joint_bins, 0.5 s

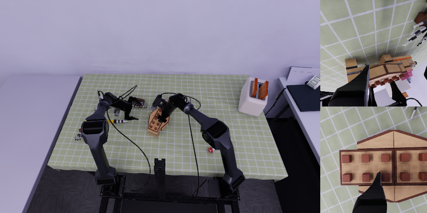R joints 37 122 -105 12 57 -33, 378 40 96, 16 32 -94, 91 -41 2, 77. L joints 6 109 -77 -45 62 -47, 402 200 100, 17 -62 -77, 94 -14 32, 91. Camera -195 18 1016, 57 4 -82, 3 -100 -2

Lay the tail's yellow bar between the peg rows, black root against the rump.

128 126 124 126 138 128 232 127 121 119 180 128 82 102
